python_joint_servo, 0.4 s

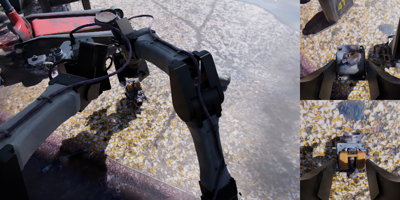R joints 14 122 106 -46 6 11, 484 -120 113, 48 1 -88, 2 -100 0, 56. L joints -35 97 79 -20 -30 -21, 422 25 205, 85 3 -53, 2 -100 -1, 56. Camera -123 7 750, 60 -20 -77, -31 -95 0
right.servo_j([0.245, 2.125, 1.852, -0.803, 0.108, 0.200])
right.gripper.move(0.056)
left.servo_j([-0.609, 1.700, 1.379, -0.347, -0.530, -0.365])
left.gripper.move(0.056)

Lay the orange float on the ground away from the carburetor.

right.servo_j([0.247, 2.136, 1.824, -0.795, 0.111, 0.201])
right.gripper.move(0.055)
left.gripper.move(0.014)
